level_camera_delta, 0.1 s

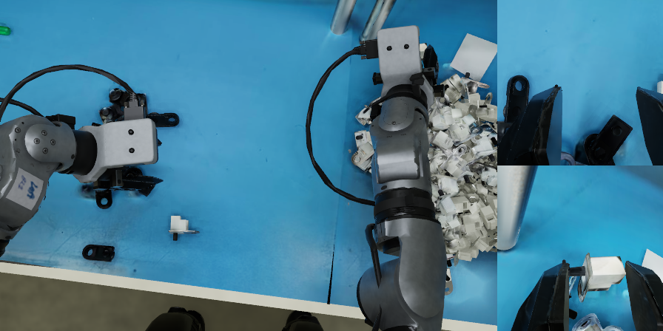R 221 790 302, 28 54 79, 91 -41 -4, 32. L -117 757 149, 63 77 6, 8 2 -100, 42. Camera 837, 0 98 19, 100 0 0

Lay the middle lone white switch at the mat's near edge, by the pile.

R499499501500500499468 L488513544498505506499
